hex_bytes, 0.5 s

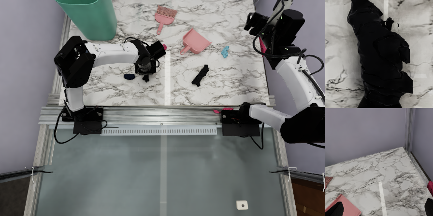R 410 560 519, 4 36 93, 97 22 -12, 94. L -78 795 396, 0 98 20, 100 -1 2, 24. Camera 812, 1 97 23, 100 -1 0

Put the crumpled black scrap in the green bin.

80080080080080080000086F8034D880B7F681CC95
